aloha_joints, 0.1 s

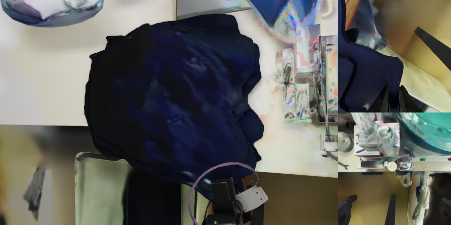R joints -12 74 91 -79 -7 -11, 271 -279 316, 48 1 -88, 0 -100 -1, 90. L joints 12 86 46 -50 0 67, 221 286 56, 0 0 -100, -82 -57 0, 9. Camera 440 191 875, 7 38 -92, 2 -93 -38
[0.202, 1.496, 0.796, -0.874, 0.002, 1.166, 0.10, -0.218, 1.285, 1.581, -1.386, -0.114, -0.185, 1.00]

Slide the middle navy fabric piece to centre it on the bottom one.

[0.144, 1.583, 0.883, -0.876, 0.002, 1.052, 0.00, -0.218, 1.285, 1.581, -1.386, -0.114, -0.185, 1.00]
